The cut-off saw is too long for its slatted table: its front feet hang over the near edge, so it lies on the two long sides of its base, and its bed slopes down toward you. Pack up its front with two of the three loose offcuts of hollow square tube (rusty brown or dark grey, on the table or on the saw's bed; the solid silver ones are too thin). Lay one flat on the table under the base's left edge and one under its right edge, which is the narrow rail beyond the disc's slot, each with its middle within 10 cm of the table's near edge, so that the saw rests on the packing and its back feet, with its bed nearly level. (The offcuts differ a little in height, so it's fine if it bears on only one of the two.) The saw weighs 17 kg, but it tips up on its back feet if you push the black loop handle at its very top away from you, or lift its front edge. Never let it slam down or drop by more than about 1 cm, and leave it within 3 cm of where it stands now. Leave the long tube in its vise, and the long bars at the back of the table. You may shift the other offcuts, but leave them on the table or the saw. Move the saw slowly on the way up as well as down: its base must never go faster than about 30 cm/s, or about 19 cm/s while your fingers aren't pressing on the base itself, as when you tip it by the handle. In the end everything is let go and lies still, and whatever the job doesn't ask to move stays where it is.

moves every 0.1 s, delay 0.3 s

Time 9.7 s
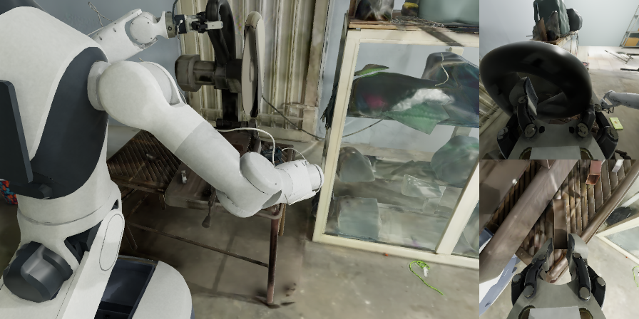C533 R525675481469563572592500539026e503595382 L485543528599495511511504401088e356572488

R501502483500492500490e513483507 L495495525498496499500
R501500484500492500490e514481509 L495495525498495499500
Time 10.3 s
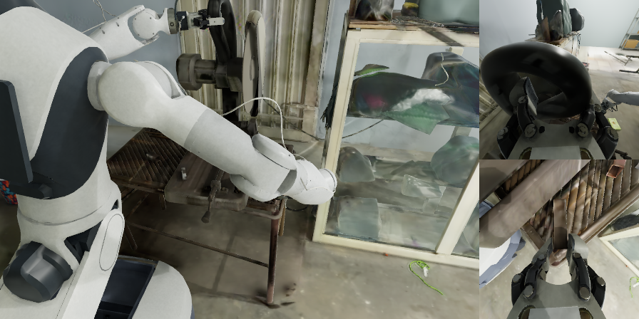C533 R524675470456562564583501556026e509587384 L486542534599496512512501401088e358567489

R502500487500494500490e506492508 L495496522497496499500
R501500490500495500490e506492508 L495496520498496499500e498490504
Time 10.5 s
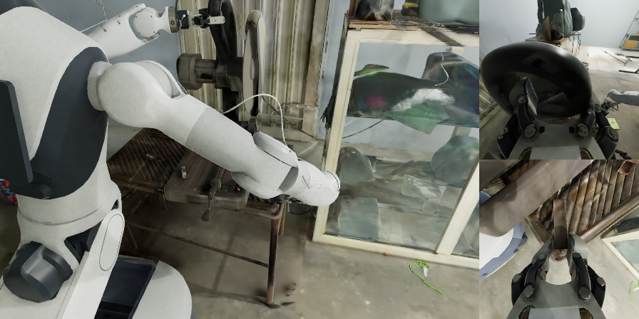C533 R524676466451562561578501562026e510587386 L486542536599497512512500401088e358566489

R501501491499495499490 L495496519498496499500e497490504
R500501493500496500490 L495497518499496500500
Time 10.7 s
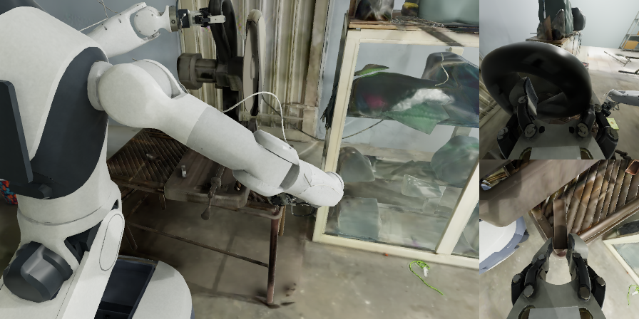C533 R524676463448562559576501565026e510586387 L487542537599497512512498401088e359564489

R501499495500497500490 L494497517499496499500
R501500495500498500490 L494497516499497499500
